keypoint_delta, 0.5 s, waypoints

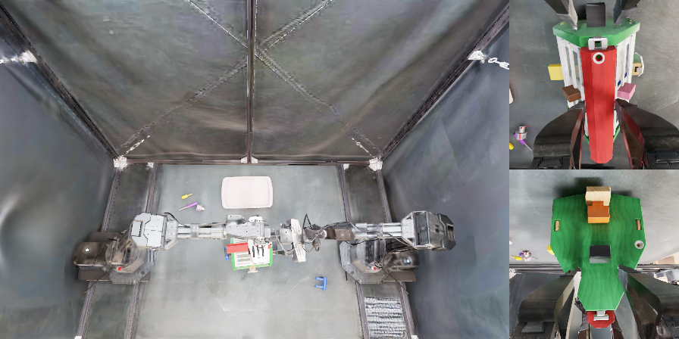R 106 1129 231, -70 71 -7, 10 0 -99, 37. L 23 1076 221, -3 100 1, 11 1 -99, 29. Camera 1243, 2 90 44, 100 -3 0

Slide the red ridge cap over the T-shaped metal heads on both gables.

R500500501499500504502501495 L503500501499500528506500470
